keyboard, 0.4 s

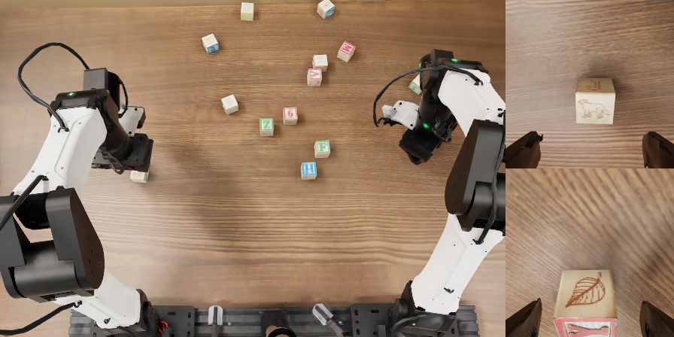R 362 868 331, 19 97 -18, 68 1 74, 59. L -262 818 285, -1 100 0, 100 1 -7, 59. Camera 895, -1 95 32, 100 1 0

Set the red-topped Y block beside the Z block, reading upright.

R> s1
